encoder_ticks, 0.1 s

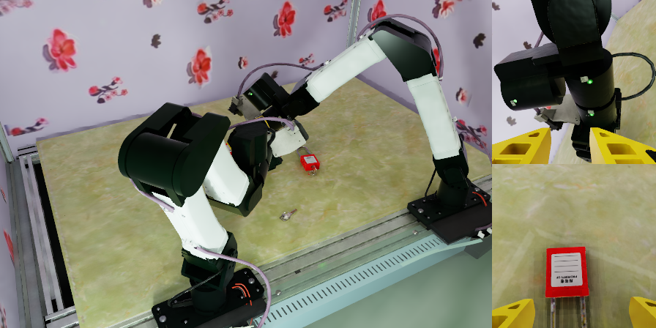R joints 46 119 75 -2 15 15, 405 31 55, 65 28 -71, 40 -92 0, 63. L joints -55 69 9 59 -14 57, 231 59 188, 77 -63 -1, -36 -42 -83, 26. Camera -492 481 693, 72 -37 -58, -46 -89 0
2570,3400,2896,2020,2215,2218,63,1424,2829,2151,2724,1884,2693,26

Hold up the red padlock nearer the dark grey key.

2575,3438,2890,2131,2219,2189,64,1424,2829,2151,2724,1884,2693,26
